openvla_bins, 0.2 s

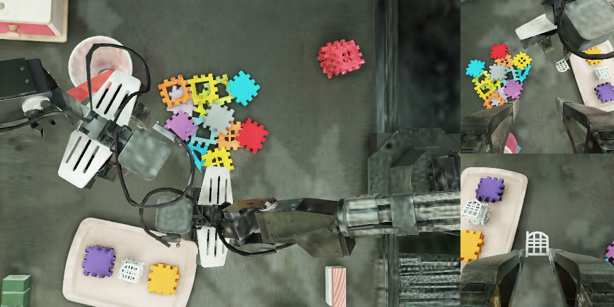R -85 99 755, -66 3 75, 5 -100 8, 27. L -134 -7 646, 30 27 91, -47 87 -10, 50. Camera 840, 13 -4 -99

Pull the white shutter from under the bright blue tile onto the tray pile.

118 144 125 126 129 140 109 128 129 128 128 128 128 255
